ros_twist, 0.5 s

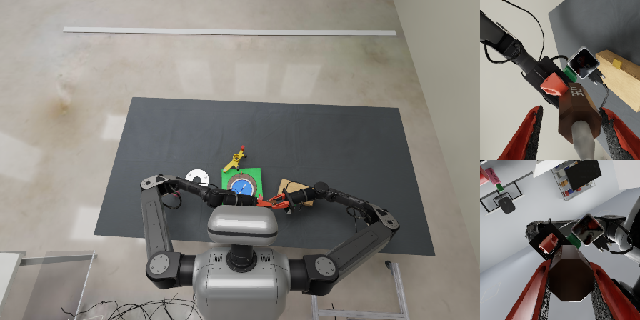R 262 -133 239, -30 95 1, -85 -27 44, 30. L 261 -103 251, 0 -94 -35, 25 34 -91, 49. Camera 78 5 1225, 37 1 -93, 3 -100 0

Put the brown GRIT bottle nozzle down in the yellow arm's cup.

right_twist: {linear: {x: 0.002, y: 0.002, z: -0.001}, angular: {x: -0.01, y: 0.01, z: -0.01}}
right_gripper: {position: 0.022}
left_twist: {linear: {x: -0.002, y: 0.138, z: 0.070}, angular: {x: 0.02, y: 0.01, z: -0.02}}
left_gripper: {position: 0.050}
